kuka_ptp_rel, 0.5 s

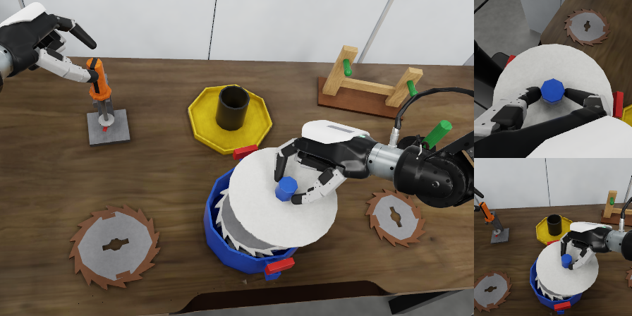R joints -104 -37 133 -36 62 8 -48, 358 -30 160, -29 57 -77, 90 43 -2, 31, tips -5 116 184, -5 166 179, -14 122 115, -33 124 111, -52 127 109. L joints -37 48 -24 25 -15 15 -28, 591 273 220, 7 -82 -57, 100 3 7, 52, tips 9 105 184, 8 176 179, 17 124 114, 36 124 110, 55 128 108. Camera 84 181 724, 50 -20 -84, -16 -98 14

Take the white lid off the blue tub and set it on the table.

R: PTP_REL {A1 7.30, A2 -24.63, A3 5.49, A4 -2.36, A5 -14.46, A6 1.12, A7 4.01}
R: GRIP(0.0)
L: GRIP(50.0)
